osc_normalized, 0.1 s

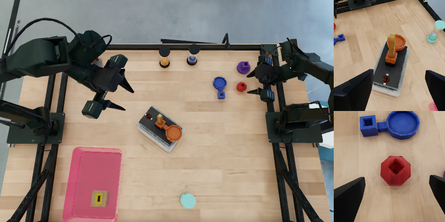R 176 -345 45, 5 61 -79, 100 -8 1, 67. L 15 113 300, -27 -66 -70, -93 37 0, 55. Camera -226 -8 932, 31 0 -95, 0 -100 -1

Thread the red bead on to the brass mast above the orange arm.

[-0.002, 0.025, -0.025, 0.001, -0.001, -0.007, -0.69, 0.000, 0.000, 0.000, 0.000, 0.000, 0.000, -0.39]
